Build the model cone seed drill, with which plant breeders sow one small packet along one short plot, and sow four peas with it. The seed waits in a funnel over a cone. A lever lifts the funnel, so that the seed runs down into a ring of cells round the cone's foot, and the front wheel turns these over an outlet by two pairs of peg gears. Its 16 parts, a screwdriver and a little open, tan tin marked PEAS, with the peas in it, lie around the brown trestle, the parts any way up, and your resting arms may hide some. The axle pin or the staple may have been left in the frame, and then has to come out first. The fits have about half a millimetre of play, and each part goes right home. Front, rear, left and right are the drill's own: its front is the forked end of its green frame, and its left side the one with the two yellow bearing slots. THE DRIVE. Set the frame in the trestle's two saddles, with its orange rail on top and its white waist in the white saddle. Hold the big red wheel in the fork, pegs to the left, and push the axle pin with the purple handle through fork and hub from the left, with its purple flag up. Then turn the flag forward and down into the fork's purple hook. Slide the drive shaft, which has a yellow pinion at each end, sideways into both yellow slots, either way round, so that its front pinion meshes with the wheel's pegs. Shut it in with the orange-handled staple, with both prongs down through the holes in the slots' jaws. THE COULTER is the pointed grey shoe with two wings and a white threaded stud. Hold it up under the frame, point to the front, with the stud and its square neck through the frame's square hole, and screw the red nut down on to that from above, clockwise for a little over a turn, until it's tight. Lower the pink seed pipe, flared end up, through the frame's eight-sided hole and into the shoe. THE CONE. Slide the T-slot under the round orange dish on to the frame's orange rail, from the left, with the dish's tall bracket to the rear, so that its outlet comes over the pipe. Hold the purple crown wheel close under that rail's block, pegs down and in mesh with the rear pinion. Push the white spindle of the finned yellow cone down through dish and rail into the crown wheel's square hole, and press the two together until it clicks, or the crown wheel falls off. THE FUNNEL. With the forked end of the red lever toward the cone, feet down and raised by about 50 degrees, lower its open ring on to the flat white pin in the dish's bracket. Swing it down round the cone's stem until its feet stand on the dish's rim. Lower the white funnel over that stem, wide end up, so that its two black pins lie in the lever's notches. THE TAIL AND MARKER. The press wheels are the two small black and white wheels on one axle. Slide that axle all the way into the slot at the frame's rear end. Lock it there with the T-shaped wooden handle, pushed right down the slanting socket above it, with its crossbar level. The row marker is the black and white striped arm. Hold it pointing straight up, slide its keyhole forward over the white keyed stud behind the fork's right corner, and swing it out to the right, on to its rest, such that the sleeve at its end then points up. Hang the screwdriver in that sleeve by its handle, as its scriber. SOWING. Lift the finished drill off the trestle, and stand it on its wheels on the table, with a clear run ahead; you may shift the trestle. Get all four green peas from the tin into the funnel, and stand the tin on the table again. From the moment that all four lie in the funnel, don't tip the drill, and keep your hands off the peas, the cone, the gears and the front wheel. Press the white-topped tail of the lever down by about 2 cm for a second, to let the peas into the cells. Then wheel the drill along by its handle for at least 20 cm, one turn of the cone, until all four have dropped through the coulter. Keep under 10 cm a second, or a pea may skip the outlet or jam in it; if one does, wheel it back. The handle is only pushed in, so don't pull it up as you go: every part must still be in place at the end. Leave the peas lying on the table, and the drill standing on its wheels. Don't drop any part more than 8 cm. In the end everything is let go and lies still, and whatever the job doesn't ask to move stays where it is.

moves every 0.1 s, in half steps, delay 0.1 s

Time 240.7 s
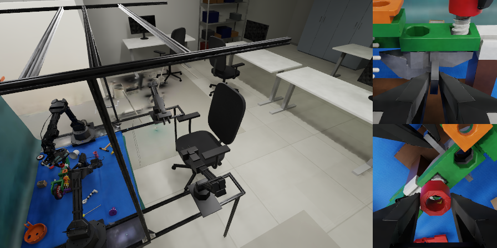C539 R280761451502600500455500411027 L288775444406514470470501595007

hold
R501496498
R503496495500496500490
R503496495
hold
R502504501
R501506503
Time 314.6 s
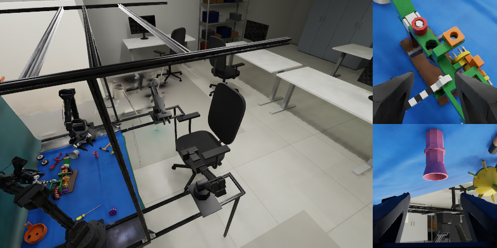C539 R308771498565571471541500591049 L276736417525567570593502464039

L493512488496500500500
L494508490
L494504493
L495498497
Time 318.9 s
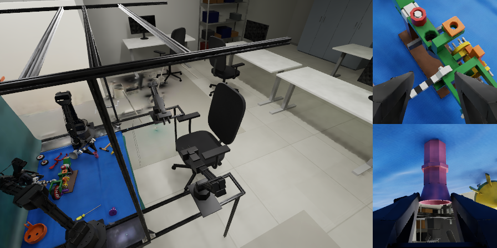C539 R316780495567570475535500594030 L276738415526568568593502464039

R499500502500500500472
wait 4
R501488503504502497490
R502476505506502496490
R513450501503496493490
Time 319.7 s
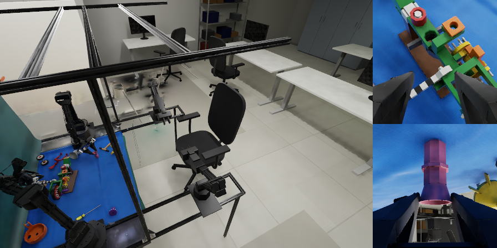C539 R316779495567570476535498593030 L276738415526568568593502464039

R520430496498488490490
R518414462491490491490
R513408431486496491490
R500406407484502492490
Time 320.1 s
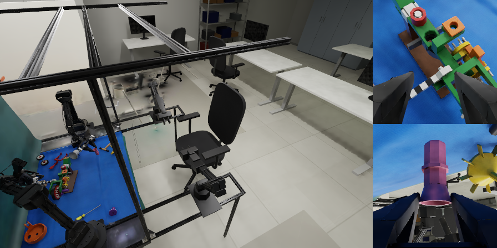C539 R320768493572567479531496595029 L276738415526568568593502464039

R491406396483504494490
R480410393482508496490
R473416392484510497490
R464424394487512499490
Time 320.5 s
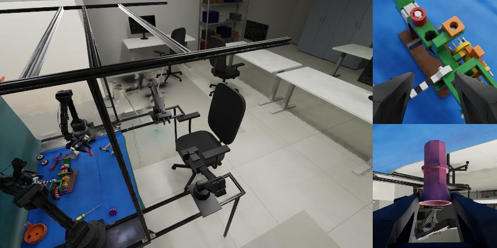C539 R319753477573562472533504594029 L276738415526568568593502464039

R455424395487514499490
R453436407489514499490
R452446418491512500490
R460456435493510501490
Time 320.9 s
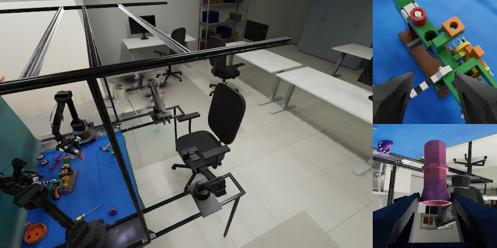C539 R312742461571560464539509592029 L276738415526568568593502464039

R455460437495512502490
R449462434496512503490
R457468446497510501490
R450474447499512502490
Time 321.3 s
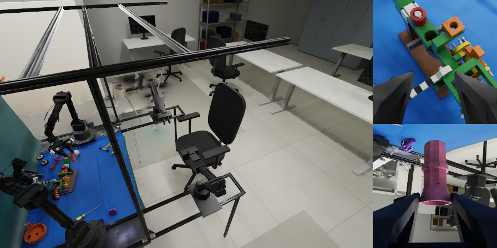C539 R305737451568561459543511589029 L276738415526568568593502464039

R442478444501514503490
R433486444505514504490
R432492448506514505490
R442502459507512503490
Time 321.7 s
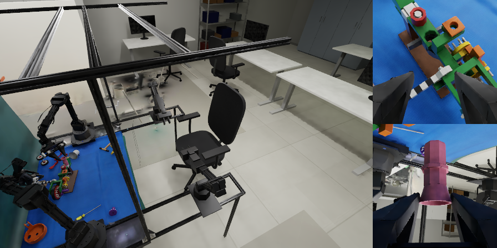C539 R295737443564564457549509587029 L276738415526568568593502464039

R452510466507510503490
R463512476508508502490
R468510483508506502490
R476510486506506501490
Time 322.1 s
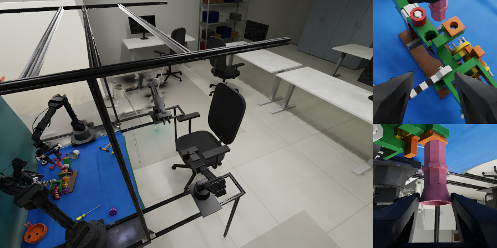C539 R288741438561568460552503585029 L276738415526568568593502464039

R477512487505506503490
R483514490
R486516491
R491506491
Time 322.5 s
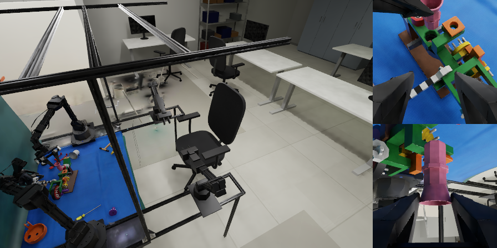C539 R286745437560570462554500584029 L276738415526568568593502464039

R492508494
R493510497
R493512497
R492506498
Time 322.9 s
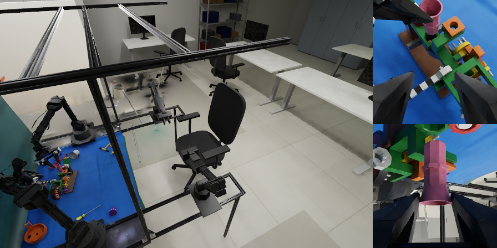C539 R286749437559571461554501584029 L276738415526568568593502464039

R494506499
R494508499
R494510499499502497490
R494504499
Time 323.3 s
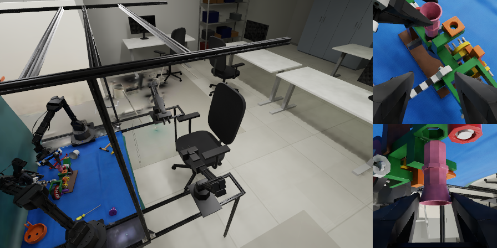C539 R286751437560570462554500584029 L276738415526568568593502464039

R494500499
R493494497
R494494499
R494494499
R494494499
R495492497
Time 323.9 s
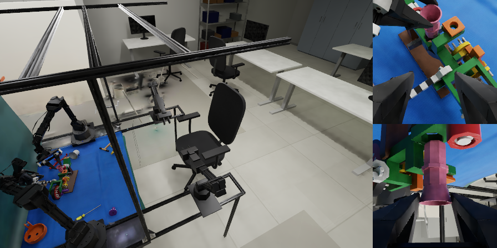C539 R286752437560570462554499584029 L276738415526568568593502464039

R496492498
R498494499
R499492497
R501494498
R500494500
R500496500
R500496500
R501496498
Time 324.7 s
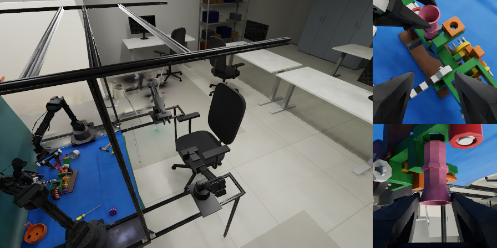C539 R285751437560570461555499584029 L276738415526568568593502464039

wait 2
R499500497499502502490
R500502496498504504490
R501504498
R503504504
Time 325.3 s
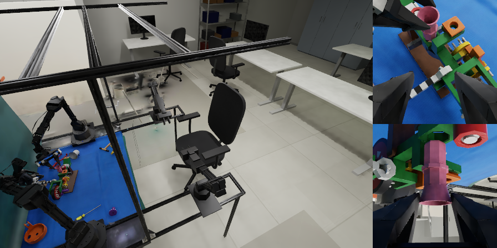C539 R284751436559570459556502583029 L276738415526568568593502464039

R506506505
R506506505
R505508503
R505510503
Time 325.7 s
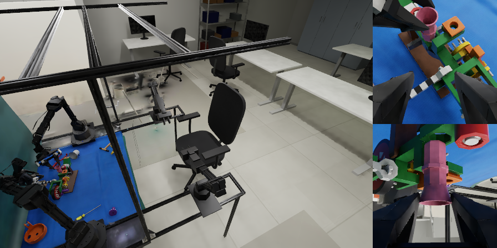C539 R284751436558570458557502582029 L276738415526568568593502464039

R505512503
R505516503
R505520503502500501490
R505522503
R507524503
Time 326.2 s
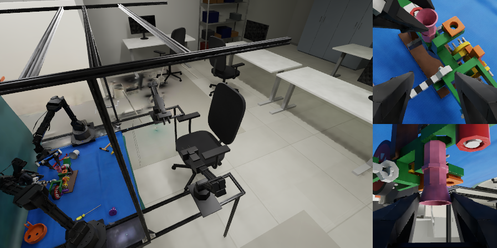C539 R284752436557570457557503582029 L276738415526568568593502464039

R507528503
R509526504
R507530503
R507532503
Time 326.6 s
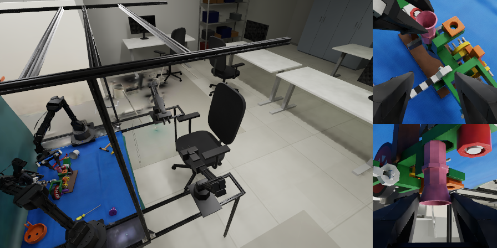C539 R284753436557570456557504582029 L276738415526568568593502464039

R509532504506498501490
R508536506506498501490
R507542508509498500490
R507540508509496500490
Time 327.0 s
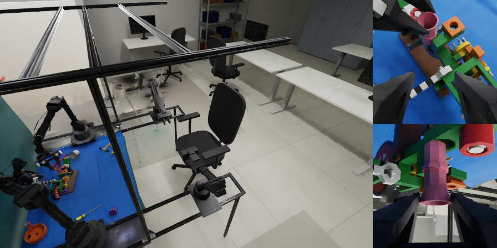C539 R284753435557569455558505582029 L276738415526568568593502464039

R507540508509498500490
R506540510511498501490
R506540510511498501490
R506540510511498501490
R506540510511498501490
R506540510511498501490
R506540510511498501490
R506538510510498502490
R506538510511498501490
R506540510511498501490
R506538510508498502490
R506540510511498501490
R506534510511498501490
R506530511511498501490
R507524512511496501490
R506518511511496501490
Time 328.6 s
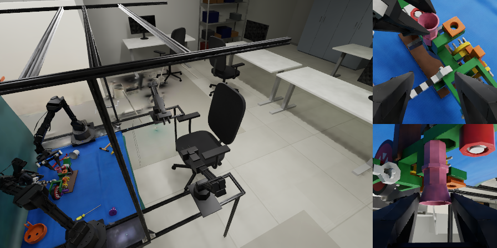C539 R284753435558568455558505581029 L276738415526568568593502464039

R506512510510496502490
R505506509508498502490
R506500507506498501490
R507492503
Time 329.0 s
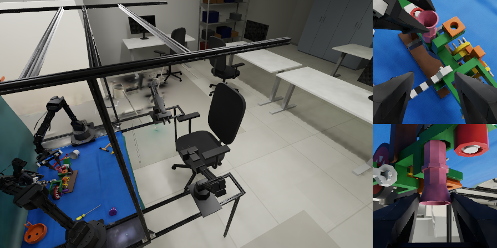C539 R284753436558570458557502582029 L276738415526568568593502464039

R504490500
R504484497
R504486497
R504490497
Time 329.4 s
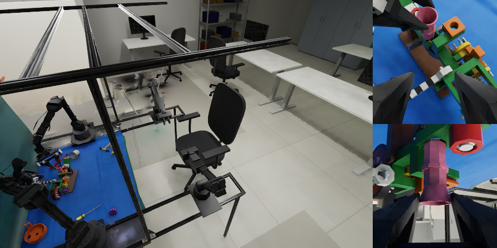C539 R284752437558571460557501582029 L276738415526568568593502464039

R504494495
R504496497
R504498497
R505498498
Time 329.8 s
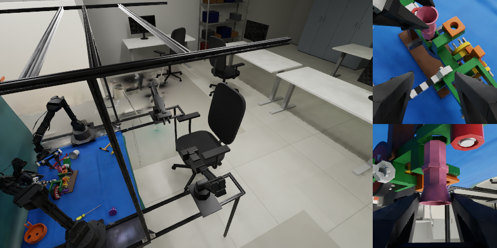C539 R284751437558571459557501582029 L276738415526568568593502464039

hold
hold
hold
hold
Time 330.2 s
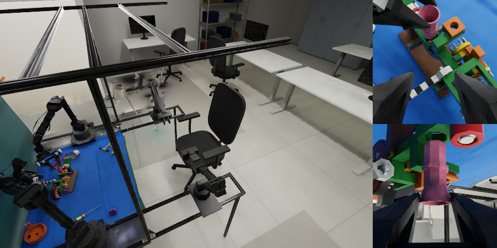C539 R285751437558571460556501583029 L276738415526568568593502464039

hold
R500502500498502499490
R503502499496504498490
R502504501
R502506505
R502504505
